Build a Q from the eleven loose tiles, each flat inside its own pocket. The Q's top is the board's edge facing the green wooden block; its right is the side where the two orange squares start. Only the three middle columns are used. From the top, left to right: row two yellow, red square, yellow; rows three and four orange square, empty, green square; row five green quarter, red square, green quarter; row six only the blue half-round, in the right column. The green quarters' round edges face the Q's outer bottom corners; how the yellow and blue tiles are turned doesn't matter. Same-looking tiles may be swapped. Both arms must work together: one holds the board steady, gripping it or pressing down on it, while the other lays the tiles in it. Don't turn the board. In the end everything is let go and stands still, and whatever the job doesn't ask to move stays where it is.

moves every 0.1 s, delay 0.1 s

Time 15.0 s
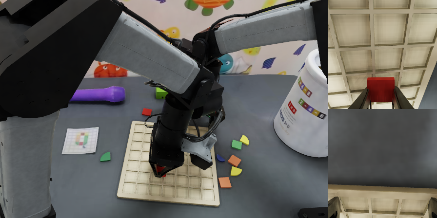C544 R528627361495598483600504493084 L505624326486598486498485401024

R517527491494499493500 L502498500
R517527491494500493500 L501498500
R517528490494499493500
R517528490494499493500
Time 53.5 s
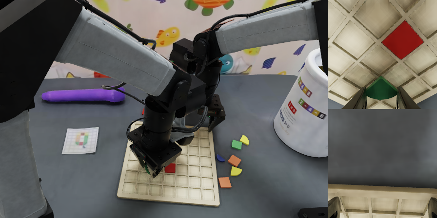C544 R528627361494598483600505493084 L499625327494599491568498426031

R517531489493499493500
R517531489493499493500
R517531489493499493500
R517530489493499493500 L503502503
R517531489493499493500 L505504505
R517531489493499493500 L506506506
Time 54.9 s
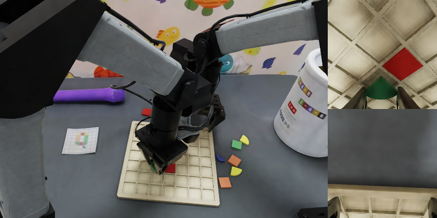C544 R528627361494598483600505493084 L503627330494600493568499426031

R517530489493499493500 L500503501
R517530489493499493500 L500503501
R517531489493499493500 L500503501
R517531489493499493500 L499502500
R517530489493499493500
R517530489493499493500
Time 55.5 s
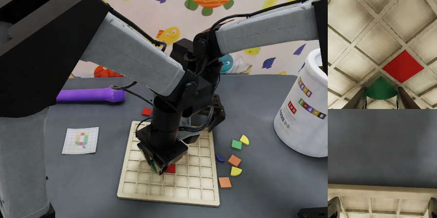C544 R528627361494598483600505493084 L503627330494600492568499426031

R517531489493499493500
R517531489493499493500 L501501503
R517530489493499493500 L503501505
R517530489493499493500 L504501506
R517531489493499493500 L502501505
R517531489493499493500 L501501504
R517531489493499493500 L501501503
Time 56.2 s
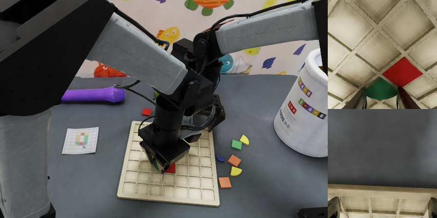C544 R528627361494598483600505493084 L504627331493599492567499426031

R517530489493499493500 L501501503
R517530489493499493500 L500501503
R517530489493499493500 L500501503
R517531489493499493500 L501501503
R517531489493499493500 L500501502
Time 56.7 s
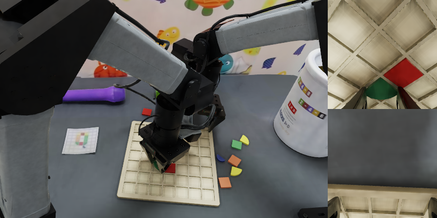C544 R528627361494598483600505493084 L504627332493599492567499426031

R517531489493499493500
R517531489493499493500
R517531489493499493500 L500501501500499500514
R517531489493499493500 L500501501500499500511
R517530489493499493500 L499500500500499500506
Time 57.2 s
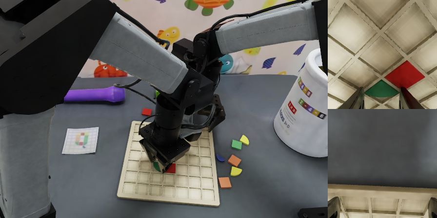C544 R528627361494598483600505493084 L504628333494600493567499426043

R517530489493499493500 L499500497
R517531489493499493500 L499500497
R517531489493499493500 L499500497
R517531489493499493500 L501487497506500498500
R517530489493499493500 L503473497513500496500
R517530489493499493500 L515469494517498493500
R517531489493499493500 L527471491518496491500
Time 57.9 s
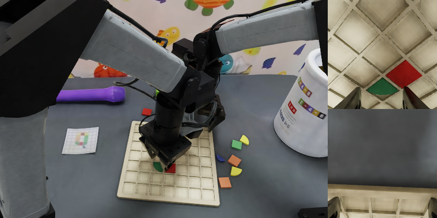C544 R528627361494598483600505493084 L507622333499600502567502426043

R517531489493499493500 L519485491511495494500
R517531489493499493500 L519493494509494496494
R517530489493499493500 L525494500510493494494
R517530489493499493500 L532493500510494493500
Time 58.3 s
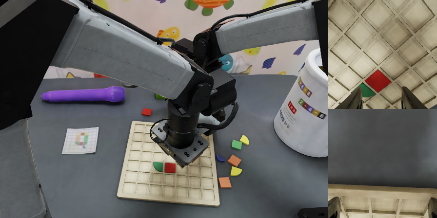C544 R528627361494598483600505493084 L517619332507599514569505428037

R517530489493499493500 L535494504509494493500
R517531489493499493500 L540495509509494493500
R517531489493499493500 L539495511509495493500
R517531489493499493500 L539495512508495493500
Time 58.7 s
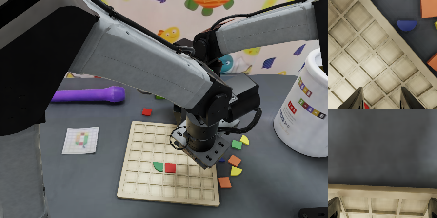C544 R528627361494598483600505493084 L530619334515596523572505431037

R517531489493499493500 L539495513508495492500
R517530489493499493500 L539495514508495492500
R517530489493499493500 L536496513508495492500
R517531489493499493500 L533497512507496491500
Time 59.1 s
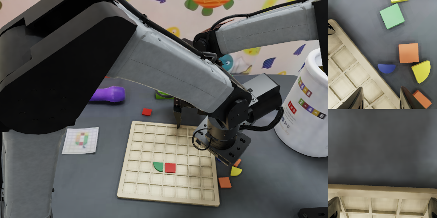C544 R528627361494598483600505493084 L541618338522593530575503434037

R517531489493499493500 L528498510507496492500
R517530489493499493500 L517498505505497495500
R517530489493499493500 L511503501504497497500
R517531489493499493500 L509507498504498496500
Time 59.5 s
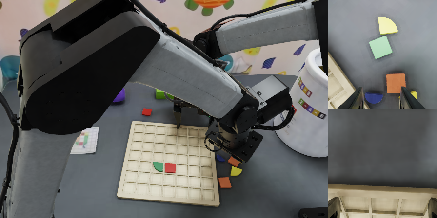C544 R528627361494598483600505493084 L549619342529589536577500436037

R517531489493499493500 L506511497503498497500
R517530489493499493500 L499515494
R517531489493499493500 L494518492500498503500
R517531489493499493500 L494518492500499503500
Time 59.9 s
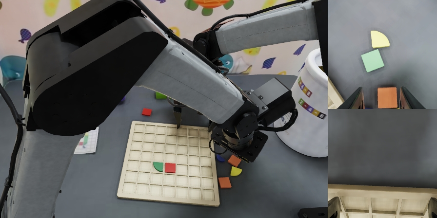C544 R528627361494598483600505493084 L553620343534585539578497437037

R517530489493499493500 L494517492500499503500
R517530489493499493500 L494517492500499503500
R517531489493499493500 L494517492500499504500
R517531489493499493500 L493514492500499504500
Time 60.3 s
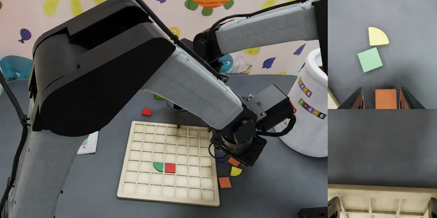C544 R528627361494598483600505493084 L554622343535585539578497437037

R517531489493499493500 L493511493500499503500
R517530489493499493500 L493508494
R517530489493499493500 L494507494
R517531489493499493500 L494507494500500503500
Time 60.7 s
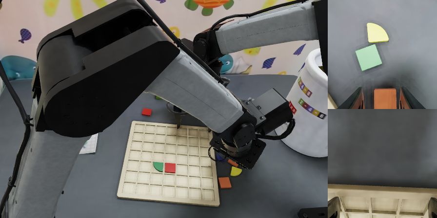C544 R528627361494598483600505493084 L553624342534585539578497438037

R517531489493499493500 L494507494
R517531489493499493500 L495505495
R517530489493499493500 L496503498
R517530489493499493500 L498501499
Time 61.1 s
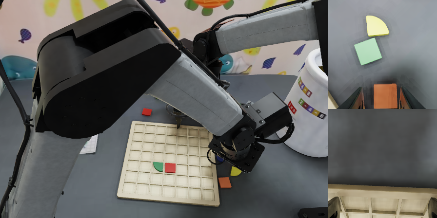C544 R528627361494598483600505493084 L552625341533586539578499438037

R517531489493499493500 L498501500
R517531489493499493500
R517531489493499493500
R517530489493499493500 L500502497
R517531489493499493500 L501504496
R517530489493499493500 L501505495
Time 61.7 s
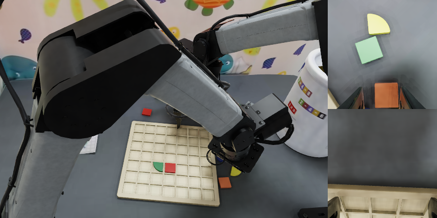C544 R528627361494598483600505493084 L552626340532586539578499438037

R517530489493499493500 L501506497
R517530489493499493500 L501507498
R517531489493499493500 L502506500
R517531489493499493500 L502504500
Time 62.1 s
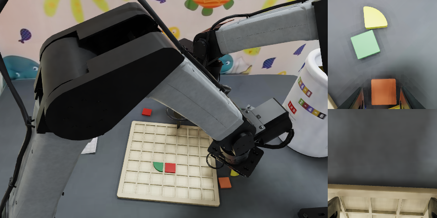C544 R528627361494598483600505493084 L552627339531587539578500438037

R517531489493499493500 L502502500
R517530489493499493500 L502501500
R517531489493499493500 L502501500
R517531489493499493500
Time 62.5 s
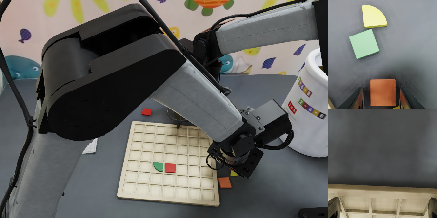C544 R528627361494598483600505493084 L552628339532586539578500438037

R517530489493499493500
R517530489493499493500
R517531489493499493500
R517531489493499493500
R517530489493499493500 L500500500500499500482
R517530489493499493500 L500500500500499500481
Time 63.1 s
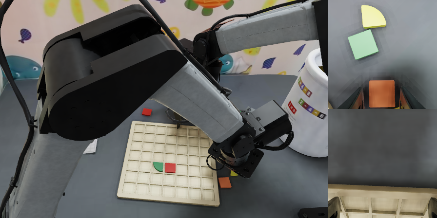C544 R528627361494598483600505493084 L552628339532586539578499438028

R517531489493499493500 L501500500500499500491
R517531489493499493500
R517530489493499493500
R517530489493499493500
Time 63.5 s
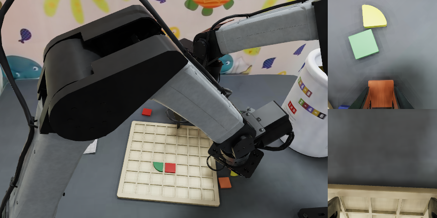C544 R528627361494598483600505493084 L552628339532586540579500438023

R517531489493499493500 L506479503501500496506
R517531489493499493500 L512459505503500492500
R517530489493499493500 L498455502501507496500
R517530489493499493500 L486451499500514499500
R517531489493499493500 L476455496499519500500
R517531489493499493500 L465468495498520501500
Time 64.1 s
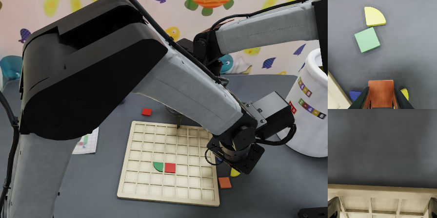C544 R528627361494598483600505493084 L549619338533587536573500432023

R517530489493499493500 L462481494497519503500
R517530489493499493500 L461487491497519504500
R517530489493499493500 L461486491497519502500
R517531489493499493500 L459486490497519501500
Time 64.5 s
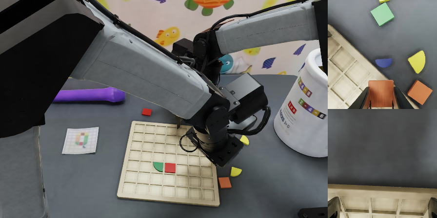C544 R528627361494598483600505493084 L536617336532591528563502423023

R517531489493499493500 L474486493498515499500
R517530489493499493500 L474488492498515499500
R517530489493499493500 L469491491497516500500
R517531489493499493500 L459492490496517501500
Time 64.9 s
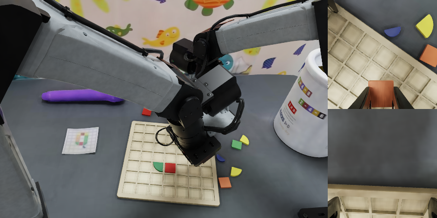C544 R528627361494598483600505493084 L525616333531593521553502415023

R517531489493499493500 L474490494498514498500
R517531489493499493500 L475491493498516497500
R517530489493499493500 L469494491497518498500
R517531489493499493500 L463495490496519499500
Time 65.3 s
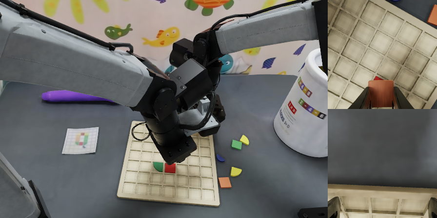C544 R528627361494598483600505493084 L514616332530595514543500410023

R517530489493499493500 L464496491495523497500
R517531489493499493500 L467498492495526496500
R517531489493499493500 L478498493496522495500
R517530489493499493500 L486499495497524494500
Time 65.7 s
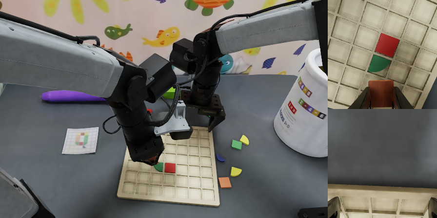C544 R528627361494598483600505493084 L500618330527596502528494404023

R517530489493499493500 L488502497495526494500
R517531489493499493500 L496506501495524494500
R517531489493499493500 L507505506496521493500
R517531489493499493500 L515499510499516492500
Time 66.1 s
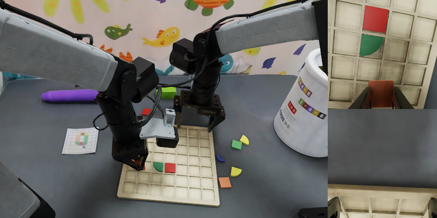C544 R528627361494598483600505493084 L494623328525596487506485401023

R517530489493499493500 L515494511501511492500
R517530489493499493500 L513493510501506492500
R517530489493499493500 L513493511501503493500
R517531489493499493500 L515493512502502493500
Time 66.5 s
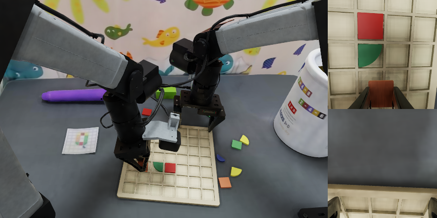C544 R528627361494598483600505493084 L496624329525595484498484401023

R517531489493499493500 L515493513502501493500
R517531489493499493500 L515493512502501493500
R517530489493499493500 L513492510501501494500
R517530489493499493500 L512491508501501494500
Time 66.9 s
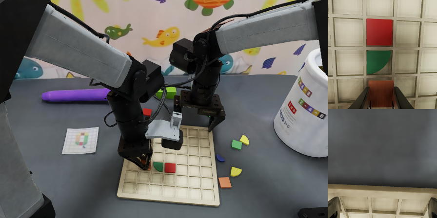C544 R528627361494598483600505493084 L498626332526595484498484401023

R517531489493499493500 L511490508501501494500
R517531489493499493500 L510490507501501494500
R517530489493499493500 L509490506501501494500
R517531489493499493500 L509490505501501494500
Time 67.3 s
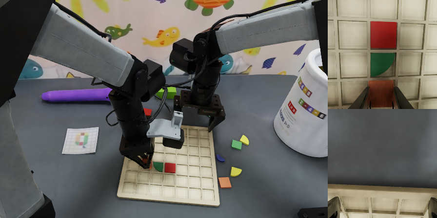C544 R528627361494598483600505493084 L499625332526595484498484401023

R517531489493499493500 L508491504501501494500
R517530489493499493500 L505494503501501496500
R517530489493499493500 L503495502
R517530489493499493500 L501496502
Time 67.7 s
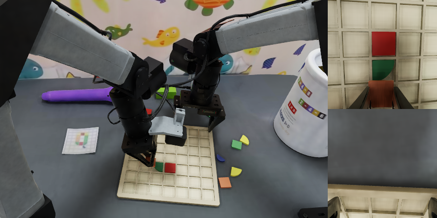C544 R528627361494598483600505493084 L500624333530594484496484401023

R517531489493499493500 L500497502
R517531489493499493500 L500497502
R517531489493499493500 L500498502
R517531489493499493500 L500498502
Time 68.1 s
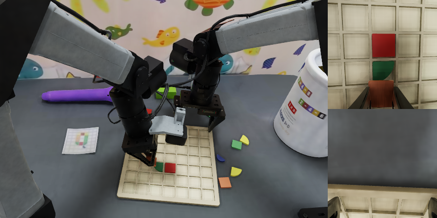C544 R528627361494598483600505493084 L501624333531594484495485401023

R517530489493499493500
R517530489493499493500
R517531489493499493500
R517531489493499493500
R517531489493499493500 L502503504
R517531489493499493500 L504505507
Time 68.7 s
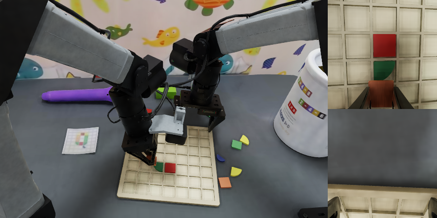C544 R528627361494598483600505493084 L501623333531594485495486401023

R517530489493499493500 L505507508
R517530489493499493500 L503510505498499502500
R517531489493499493500 L502513502497499502500
R517531489493499493500 L502513502497499502500
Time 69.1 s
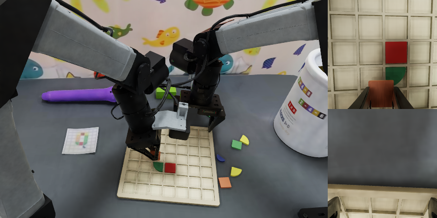C544 R528627361494598483600505493084 L503623337533594487495488401023

R517531489493499493500 L502512501496499503500
R517531489493499493500 L502511501496499503500
R517530489493499493500 L503511500496499503500
R517530489493499493500 L501510498496499503500
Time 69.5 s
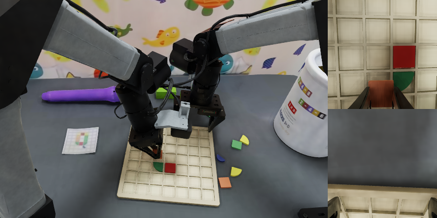C544 R528627361494598483600505493084 L505624339533594487495488401023

R517531489493499493500 L500510497497499502500
R517531489493499493500 L499509496497499502500
R517530489493499493500 L499510495496499503500
R517530489493499493500 L498510494496499503500
